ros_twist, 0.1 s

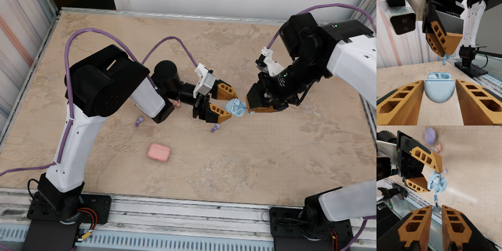R 233 -139 179, -4 46 -88, 18 -87 -46, 15. L 265 -90 132, -30 -95 5, -95 30 1, 49. Camera -125 8 716, 48 1 -87, 6 -100 2

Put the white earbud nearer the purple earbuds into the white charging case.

right_twist: {linear: {x: 0.007, y: 0.014, z: -0.025}, angular: {x: -0.04, y: 0.11, z: 0.05}}
right_gripper: {position: 0.010}
left_twist: {linear: {x: 0.002, y: 0.001, z: 0.003}, angular: {x: -0.01, y: -0.02, z: 0.02}}
left_gripper: {position: 0.045}
